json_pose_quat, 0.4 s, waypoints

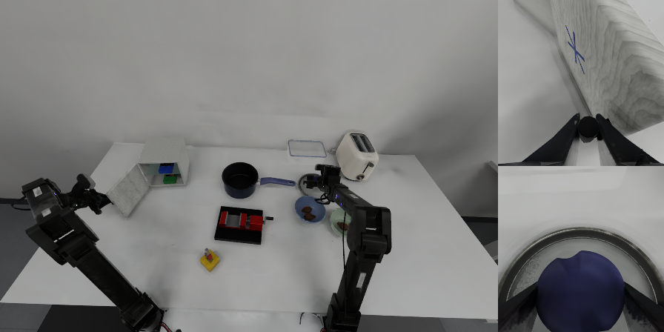R 554 -336 50, 74 -5 -67, -6 -100 1, 60. L 365 553 114, 56 -44 -70, -62 -78 0, 13. Camera -80 8 824, 68 -1 -73, 3 -100 3
{"right": {"position": [0.554, -0.336, 0.050], "rotation": [0.015, 0.914, -0.028, 0.404], "gripper": 0.060}, "left": {"position": [0.365, 0.553, 0.114], "rotation": [0.128, 0.870, -0.305, 0.365], "gripper": 0.013}}

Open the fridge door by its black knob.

{"right": {"position": [0.558, -0.336, 0.051], "rotation": [0.014, 0.910, -0.029, 0.413], "gripper": 0.030}, "left": {"position": [0.367, 0.557, 0.114], "rotation": [0.133, 0.870, -0.306, 0.362], "gripper": 0.000}}
